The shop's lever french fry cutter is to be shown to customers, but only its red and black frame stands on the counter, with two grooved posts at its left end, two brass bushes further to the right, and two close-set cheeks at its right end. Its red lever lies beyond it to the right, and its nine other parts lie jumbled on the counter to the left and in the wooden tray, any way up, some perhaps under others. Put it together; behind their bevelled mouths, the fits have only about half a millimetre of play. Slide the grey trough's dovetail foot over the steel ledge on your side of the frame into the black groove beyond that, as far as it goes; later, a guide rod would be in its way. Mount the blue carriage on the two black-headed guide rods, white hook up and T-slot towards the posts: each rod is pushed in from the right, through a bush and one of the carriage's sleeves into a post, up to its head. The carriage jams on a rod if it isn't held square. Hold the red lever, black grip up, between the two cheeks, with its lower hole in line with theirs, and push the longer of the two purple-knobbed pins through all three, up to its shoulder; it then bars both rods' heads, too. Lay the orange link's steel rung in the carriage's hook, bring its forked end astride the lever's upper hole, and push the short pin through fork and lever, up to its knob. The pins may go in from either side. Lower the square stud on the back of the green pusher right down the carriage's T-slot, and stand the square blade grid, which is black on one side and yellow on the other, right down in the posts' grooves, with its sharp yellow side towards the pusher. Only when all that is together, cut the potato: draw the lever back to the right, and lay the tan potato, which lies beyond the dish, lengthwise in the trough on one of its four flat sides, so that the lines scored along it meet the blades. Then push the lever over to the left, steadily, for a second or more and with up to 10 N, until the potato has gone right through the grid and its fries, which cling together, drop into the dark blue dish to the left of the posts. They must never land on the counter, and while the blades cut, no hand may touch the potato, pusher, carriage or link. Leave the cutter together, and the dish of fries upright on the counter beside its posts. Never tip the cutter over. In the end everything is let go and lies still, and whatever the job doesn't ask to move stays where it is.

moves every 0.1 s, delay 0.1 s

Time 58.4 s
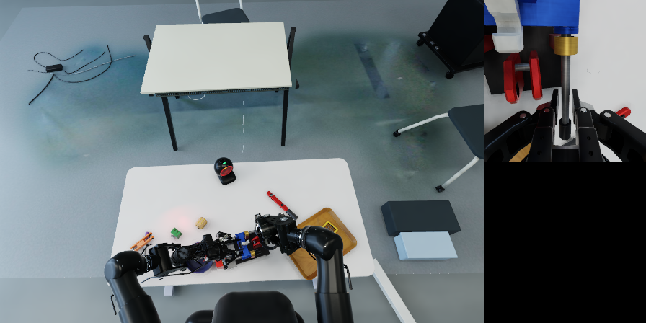C561 R514804334492597524471474592019e555697294 L493798316581551528530503405039e404718280

R502484497
R501491499
R501496501
R501500500500501500495
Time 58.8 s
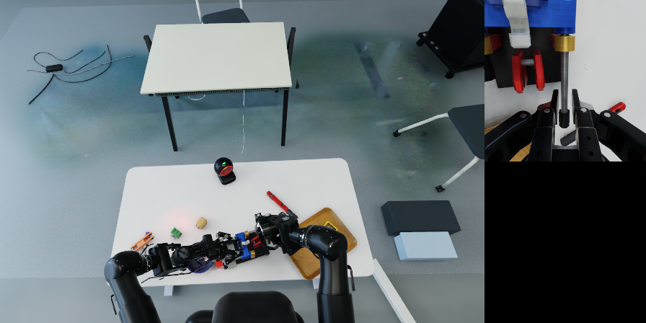C561 R514799333492597525471474592019e557693294 L493798316581551528530503405039e404718280

R501500500500500500495
R501500500500500500491
R501500500500500500492
R501500500500500500494
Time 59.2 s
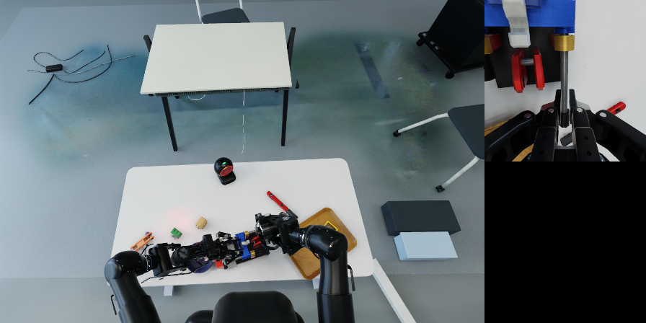C561 R514799333492597525471474592007e557693294 L493798316581551528530503405039e404718280

R500500500500500500495
R500500500500500500495
hold
hold
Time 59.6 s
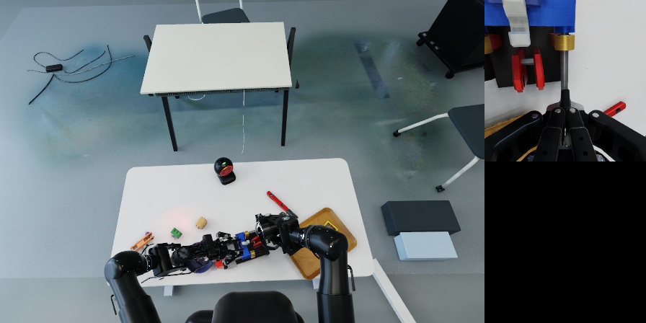C561 R514799333492597525471474592000e559692293 L493798316581551528530503405039e404718280

hold
R504489499501499502505
R509478499503499504500
R531477509505500509500
R551483517506501512500
R558513520502503510500
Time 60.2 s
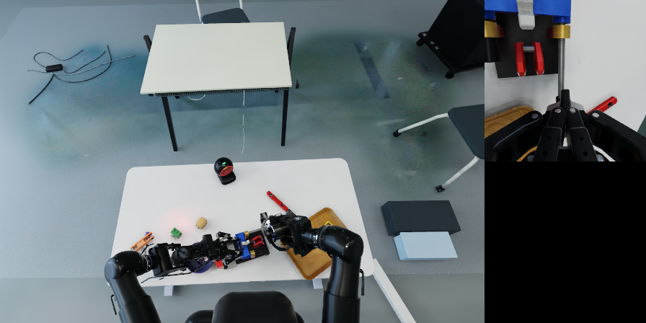C561 R521793334483594529471467590000e567689292 L493798316581551528530503405039e404718280

R546539517498501508500
R523542508497498504500
R503532502497497502500
R486516497498497501500
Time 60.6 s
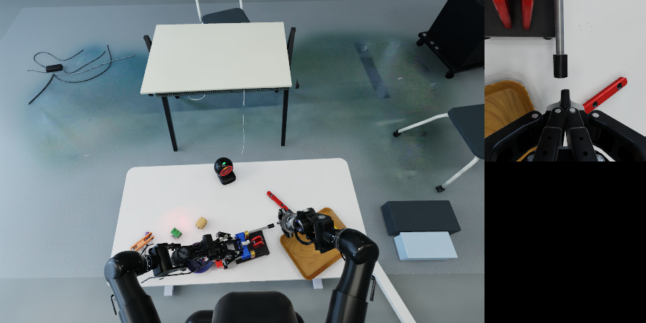C561 R534804341473592527473465590000e577696291 L493798316581551528530503405039e404718280

R483506494
R480501493
R478499494
R478499494
